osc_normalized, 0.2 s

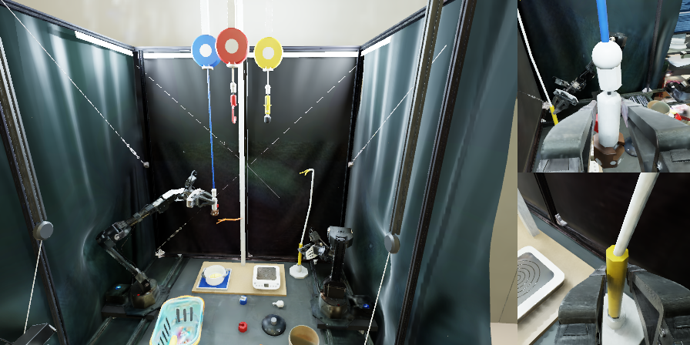R 312 -339 170, 68 69 -27, 71 -71 -2, 18. L 122 121 542, -12 -99 -4, -99 12 0, 21. Camera -999 -168 1026, 96 6 -28, 6 -100 1

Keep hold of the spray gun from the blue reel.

[0.014, 0.005, -0.036, 0.000, 0.000, 0.000, 1.00, 0.000, 0.000, 0.000, 0.000, 0.000, 0.000, 1.00]
